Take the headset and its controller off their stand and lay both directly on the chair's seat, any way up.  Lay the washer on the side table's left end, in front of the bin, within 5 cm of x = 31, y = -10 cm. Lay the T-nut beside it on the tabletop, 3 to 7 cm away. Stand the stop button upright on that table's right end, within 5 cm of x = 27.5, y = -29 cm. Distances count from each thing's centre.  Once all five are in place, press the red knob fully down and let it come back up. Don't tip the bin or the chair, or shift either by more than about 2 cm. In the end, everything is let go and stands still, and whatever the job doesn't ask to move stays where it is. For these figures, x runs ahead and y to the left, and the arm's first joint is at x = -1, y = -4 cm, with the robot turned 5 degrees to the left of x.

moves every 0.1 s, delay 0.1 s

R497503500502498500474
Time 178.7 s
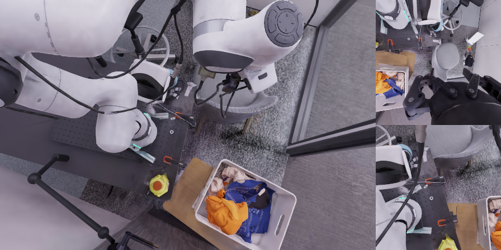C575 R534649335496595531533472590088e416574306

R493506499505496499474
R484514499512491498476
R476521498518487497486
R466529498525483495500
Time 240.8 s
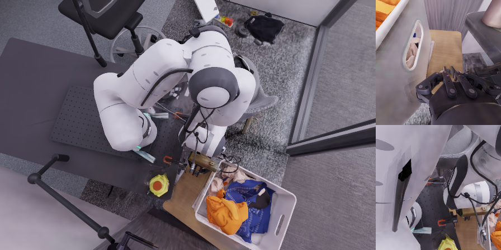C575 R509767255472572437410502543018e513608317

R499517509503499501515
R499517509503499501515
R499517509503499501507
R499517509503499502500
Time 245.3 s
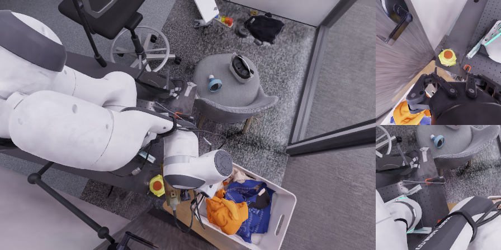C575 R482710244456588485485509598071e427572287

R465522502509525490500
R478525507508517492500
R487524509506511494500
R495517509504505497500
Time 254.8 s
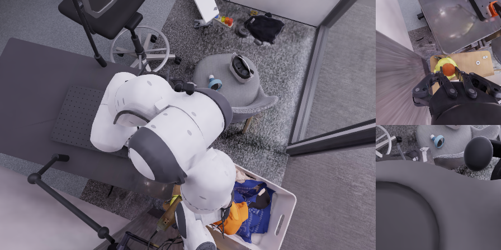C575 R488752220472592526564498577041e498595274

R497506486496498499526
R497506486496498499526
R497506486496498499526
R496506487497498499519
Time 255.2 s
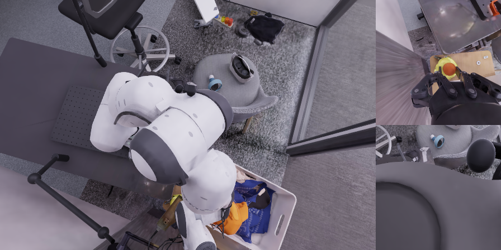C575 R488752220472593526564498577051e498596274

R496506488497498499510
R495506488497498499500
R495506489497498500500
R496506489497498500500
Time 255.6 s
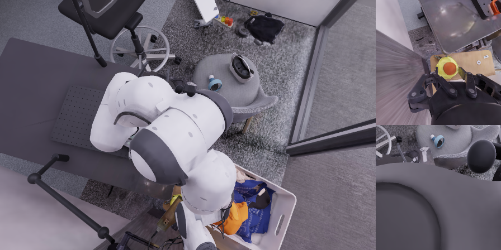C575 R489752219472593525564498577066e498596273

R496506489497498500500
R496506489497498500500
R495506489497498500500
R495506489497498500500
R495506490497499500500
R496505491
R496504492
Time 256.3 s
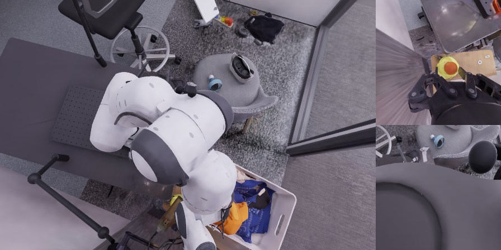C575 R488753219472593525564499577066e498596273

R497504492
R497504492
R497504492
R497504492
R497504492
R496503493
R497503495
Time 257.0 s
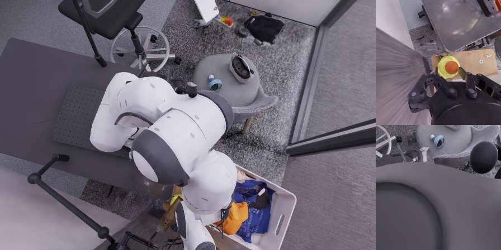C575 R488753218472593523563500577066e499597273

R498501497
R499500498
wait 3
R499494501
R499488504
R499476511
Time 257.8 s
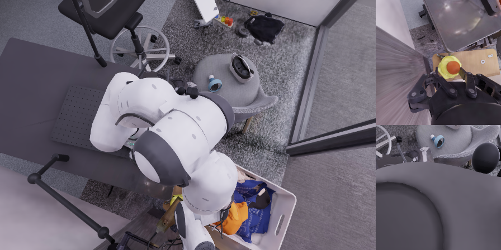C575 R488754217472593523563500578066e499597273

R499464517
R499462521
R498464525
R498474525503501500500
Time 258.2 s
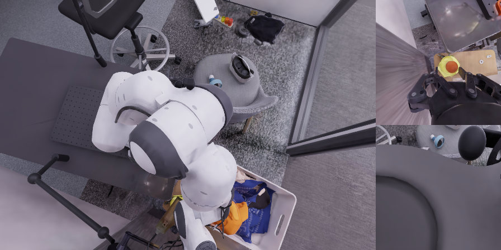C575 R488748217472594520561502579066e498594277

R496482522503502500500
R496487518503502501460
R495490515502502501460
R496491514502502502460
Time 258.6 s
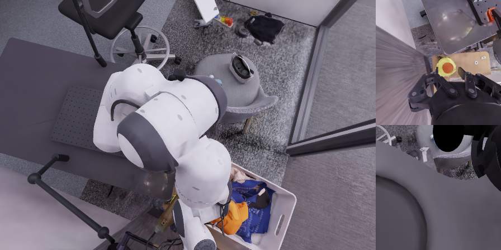C575 R488745219473594520561500579059e494590279

R496491514502502502460
R497495513502502502460
R497499513502502502466
R497504513502502501475
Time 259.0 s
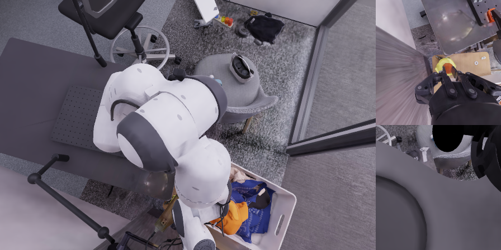C575 R488745219473594521561500579020e494590279

R497508513502502501485
R497510512502502501495
R498510509
R498509507
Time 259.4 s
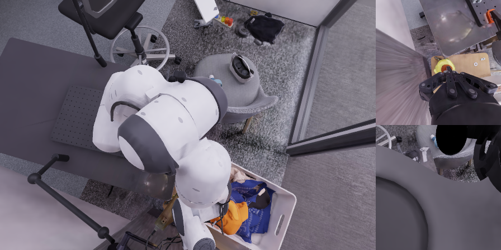C575 R488747221473594522562499579000e495591278

R500509505
R500508504
R500509504
R500509503
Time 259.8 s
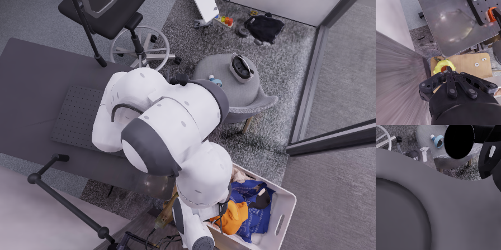C575 R487749222473594522562500578000e495592277

R500509503
R500509503
R500509503
R500509503
R500509503
R500509503
R500509503
R500509503
R500509503
R500503503
R500496503
R501482505500500501540
R501468506500500501540
